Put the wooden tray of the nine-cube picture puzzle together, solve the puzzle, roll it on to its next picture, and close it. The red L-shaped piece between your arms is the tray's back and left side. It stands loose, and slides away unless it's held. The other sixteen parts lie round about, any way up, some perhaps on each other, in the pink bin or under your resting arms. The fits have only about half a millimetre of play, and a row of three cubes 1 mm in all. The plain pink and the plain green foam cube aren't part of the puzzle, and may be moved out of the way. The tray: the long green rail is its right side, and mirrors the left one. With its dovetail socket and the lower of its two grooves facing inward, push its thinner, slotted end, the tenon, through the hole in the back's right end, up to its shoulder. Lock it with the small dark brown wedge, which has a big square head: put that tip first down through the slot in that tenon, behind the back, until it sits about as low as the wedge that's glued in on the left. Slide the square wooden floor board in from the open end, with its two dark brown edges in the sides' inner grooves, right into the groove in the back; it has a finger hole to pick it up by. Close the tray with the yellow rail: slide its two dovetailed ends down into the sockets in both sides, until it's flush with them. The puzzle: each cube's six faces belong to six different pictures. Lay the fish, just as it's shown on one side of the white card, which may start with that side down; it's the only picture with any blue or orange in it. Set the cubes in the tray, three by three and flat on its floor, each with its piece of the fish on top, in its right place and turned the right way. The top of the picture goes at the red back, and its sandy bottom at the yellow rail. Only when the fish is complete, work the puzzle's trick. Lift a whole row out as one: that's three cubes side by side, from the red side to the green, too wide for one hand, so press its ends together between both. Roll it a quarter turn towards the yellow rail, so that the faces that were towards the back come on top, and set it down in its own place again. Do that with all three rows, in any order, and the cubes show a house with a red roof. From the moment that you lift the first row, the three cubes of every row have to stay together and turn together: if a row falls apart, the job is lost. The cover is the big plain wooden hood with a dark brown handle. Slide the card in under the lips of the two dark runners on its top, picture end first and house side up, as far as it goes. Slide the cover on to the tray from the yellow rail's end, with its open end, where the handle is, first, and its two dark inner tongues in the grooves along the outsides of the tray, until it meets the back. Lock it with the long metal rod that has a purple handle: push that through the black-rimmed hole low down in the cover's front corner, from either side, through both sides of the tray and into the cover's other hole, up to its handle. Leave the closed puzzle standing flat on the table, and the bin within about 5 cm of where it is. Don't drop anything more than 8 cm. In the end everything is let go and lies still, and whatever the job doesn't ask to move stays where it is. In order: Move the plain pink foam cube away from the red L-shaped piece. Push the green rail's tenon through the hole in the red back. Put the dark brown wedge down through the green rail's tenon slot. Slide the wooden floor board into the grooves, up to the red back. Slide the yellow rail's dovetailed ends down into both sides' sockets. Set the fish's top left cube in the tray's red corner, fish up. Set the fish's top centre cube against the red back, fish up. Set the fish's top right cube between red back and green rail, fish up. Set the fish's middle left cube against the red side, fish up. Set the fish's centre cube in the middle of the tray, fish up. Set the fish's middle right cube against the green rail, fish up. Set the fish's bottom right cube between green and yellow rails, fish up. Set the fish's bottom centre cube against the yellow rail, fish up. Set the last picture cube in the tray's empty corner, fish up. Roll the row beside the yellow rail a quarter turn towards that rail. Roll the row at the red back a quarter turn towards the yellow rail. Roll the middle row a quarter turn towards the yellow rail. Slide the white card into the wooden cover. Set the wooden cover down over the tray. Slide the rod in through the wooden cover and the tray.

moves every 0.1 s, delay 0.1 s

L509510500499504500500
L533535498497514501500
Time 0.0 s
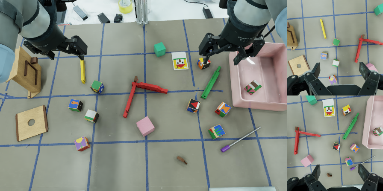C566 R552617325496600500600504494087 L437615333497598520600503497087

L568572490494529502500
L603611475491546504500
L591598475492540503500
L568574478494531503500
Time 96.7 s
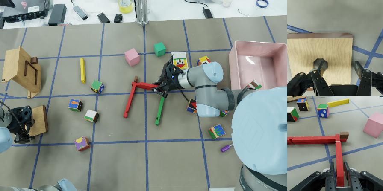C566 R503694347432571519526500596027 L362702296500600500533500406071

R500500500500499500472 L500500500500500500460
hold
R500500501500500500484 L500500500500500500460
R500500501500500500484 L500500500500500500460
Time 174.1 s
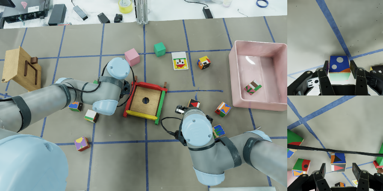C566 R545686311519587546408500539065 L437698347454586520460500408045

L500500500500500500460
L500500500500500500460
L500500500500500500460
hold
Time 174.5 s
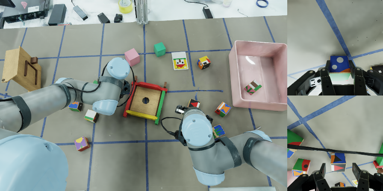C566 R545686311519587546408500539065 L437697347454586520460500408045

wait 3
L500491500
L500483500
L503467500
L505453501
L513442500
L520434499
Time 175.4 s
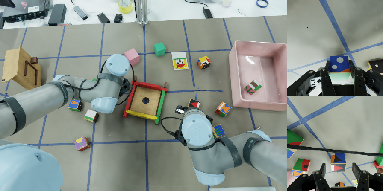C566 R545686311519587546408500539065 L438689347454586520460500408045

L529430497
L535428496
L539427496
L541427496
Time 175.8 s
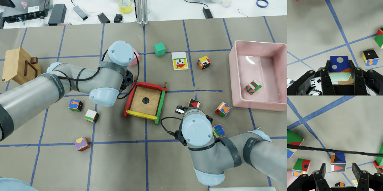C566 R545686311519587546408500539065 L445673347454586520460500408045

L542427496
L542427495
L532444496
L522461497
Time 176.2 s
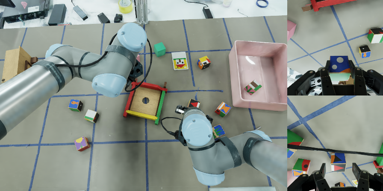C566 R545686311519587546408500539065 L456654346454586520460500408045

L512477498
L506488499
L503494500
L501497501
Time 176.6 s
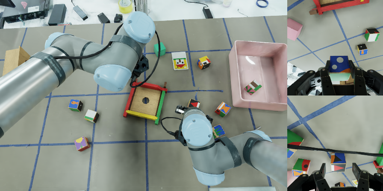C566 R545686311519587546408500539065 L458650345454586520460500408045

hold
hold
L499502501
L498503500
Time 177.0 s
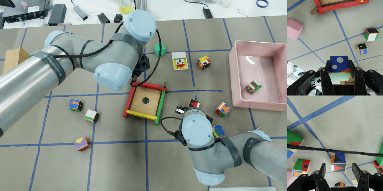C566 R545686311519587546408500539065 L459649345454586520460500408045

L498503500
L499503500
L498503500
L499503500
L499502500
L499502500
L499503500
L499503500
L499503500
L499503500
L499502500
L499502500
L498502500
L499502500
L499502500
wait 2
L500503500
L502505502502498498490
L505510504505495496490
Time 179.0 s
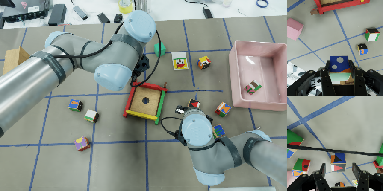C566 R545686311519587546408500539065 L458650346454586520460500408045

L509515508509491493490
L513521511514487490490
L516527514517483486490
L520531516521480483490
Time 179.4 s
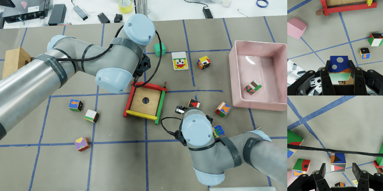C566 R545686311519587546408500539065 L461654348457587524468510406045

L523534517523477480490
L525536518525475477490
L526537518526472473490
L528536517527471470490
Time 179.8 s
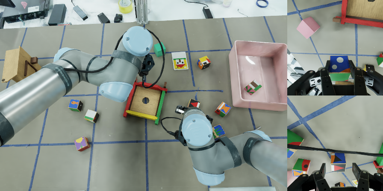C566 R545686311519587546408500539065 L466662352467588534490533406045

L528534514528470467490
L528531512528469465490
L528527508527469463490
L527523505526469460490
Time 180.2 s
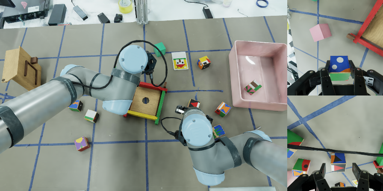C566 R545686311519587546408500539065 L474671356482585550530553420045

L526518500525471459490
L525513496524472457490
L523508492522474457490
L521503488521476457490
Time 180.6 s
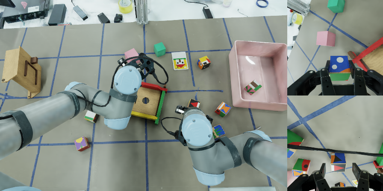C566 R545686311519587546408500539065 L480675355497577564565550443045

L518498485519478458490
L516494482517481459490
L514491479515483460490
L512489478513486463490
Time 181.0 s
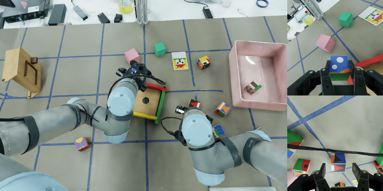C566 R545686311519587546408500539065 L483675352508566574585534460045

L510488477511488466490
L508488479509490470490
L507489481507492475490
L505490484506494480490
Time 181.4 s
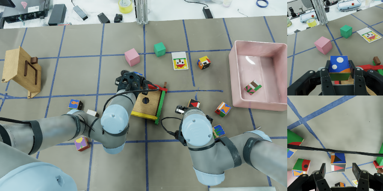C566 R545686311519587546408500539065 L486672347517556581595512472045

L504492488504496485490
L503495492503498490490
L502497495501499494490
L501499497501500497490
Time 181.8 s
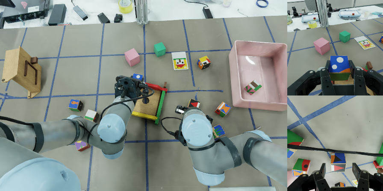C566 R545686311519587546408500539065 L486670344521551584597501475045

hold
hold
hold
hold
